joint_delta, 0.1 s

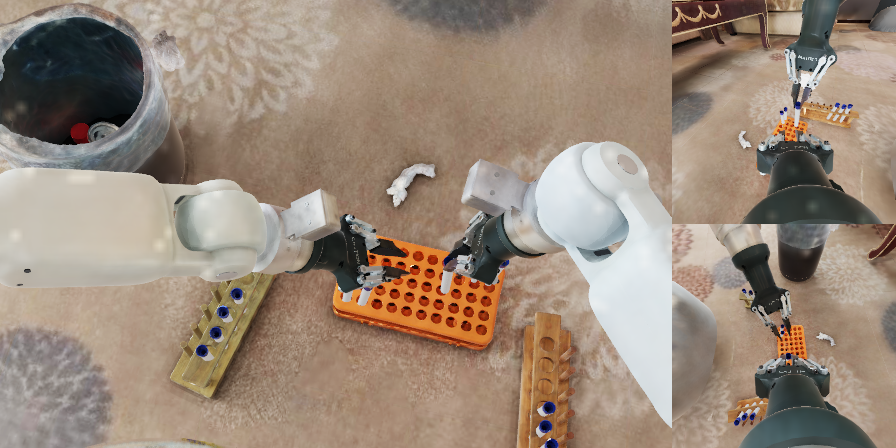R joints -18 61 -29 83 -12 -38 -67, 463 -42 236, 1 33 -94, 100 -1 0, 14. L joints 7 -46 68 -90 -54 12 3, 456 16 203, 33 -62 -71, -89 -46 -1, 25. Camera 87 -15 1212, 36 12 -92, 31 -95 0

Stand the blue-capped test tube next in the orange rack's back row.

R509517497481498498500486 L497491498507497504501501
